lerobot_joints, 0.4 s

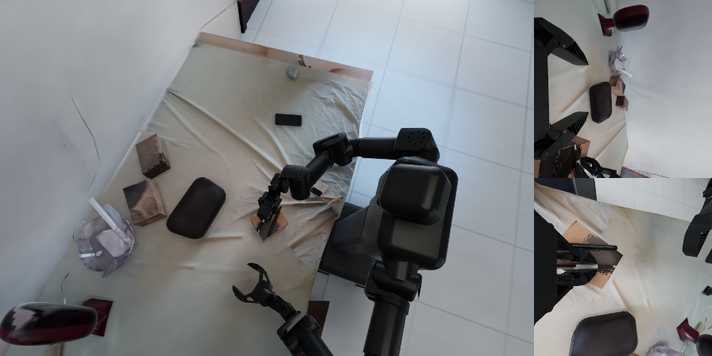R joints -53 -4 60 -92 14 72 68, 458 128 221, 5 48 -88, 99 -10 0, 10. L joints 21 107 -30 -117 82 -39 14, 478 381 303, 92 -25 -31, -26 -97 0, 92. Camera 386 303 1449, 10 -28 -96, -94 -33 0
{"right_j1.pos": -53.5, "right_j2.pos": -4.0, "right_j3.pos": 60.1, "right_j4.pos": -91.6, "right_j5.pos": 13.6, "right_j6.pos": 72.4, "right_j7.pos": 67.5, "right_grip.pos": 11, "left_j1.pos": 21.3, "left_j2.pos": 106.7, "left_j3.pos": -30.4, "left_j4.pos": -117.0, "left_j5.pos": 81.9, "left_j6.pos": -39.3, "left_j7.pos": 14.5, "left_grip.pos": 98}

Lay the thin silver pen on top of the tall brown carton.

{"right_j1.pos": -53.4, "right_j2.pos": -4.0, "right_j3.pos": 60.1, "right_j4.pos": -91.5, "right_j5.pos": 13.6, "right_j6.pos": 72.3, "right_j7.pos": 67.4, "right_grip.pos": 0, "left_j1.pos": 21.3, "left_j2.pos": 106.7, "left_j3.pos": -30.4, "left_j4.pos": -117.0, "left_j5.pos": 81.9, "left_j6.pos": -39.3, "left_j7.pos": 14.5, "left_grip.pos": 97}
